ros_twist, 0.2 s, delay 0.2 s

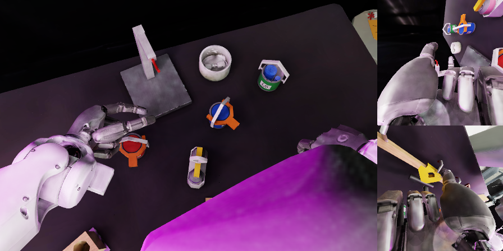R 242 -250 56, -12 7 -99, -99 2 12, 58, tips -49 -65 196, -46 -139 201, -24 -81 96, -2 -80 90, 17 -88 80. L 422 103 210, -5 -95 -30, 65 20 -74, 46, tips -46 70 188, -46 132 194, -24 86 93, -4 87 86, 15 92 76. Camera 187 88 795, 31 -10 -94, -31 -95 0

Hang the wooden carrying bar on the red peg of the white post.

right_twist: {linear: {x: 0.101, y: 0.151, z: 0.174}, angular: {x: 1.35, y: 0.54, z: -0.13}}
right_gripper: {position: 0.045}
right_thumb: {thumb_x: 0.000, thumb_y: 0.000, thumb_z: 0.000}
right_index: {index_x: 0.000, index_y: 0.000, index_z: 0.000}
right_middle: {middle_x: 0.000, middle_y: 0.000, middle_z: 0.000}
right_ring: {ring_x: 0.000, ring_y: 0.000, ring_z: 0.000}
right_little: {little_x: 0.000, little_y: 0.000, little_z: 0.000}
left_twist: {linear: {x: 0.009, y: -0.038, z: 0.055}, angular: {x: -1.39, y: 0.69, z: 0.15}}
left_gripper: {position: 0.037}
left_thumb: {thumb_x: 0.008, thumb_y: 0.017, thumb_z: -0.003}
left_index: {index_x: 0.008, index_y: -0.021, index_z: -0.003}
left_middle: {middle_x: 0.000, middle_y: 0.000, middle_z: 0.000}
left_ring: {ring_x: 0.000, ring_y: 0.000, ring_z: 0.000}
left_little: {little_x: 0.000, little_y: 0.000, little_z: 0.000}
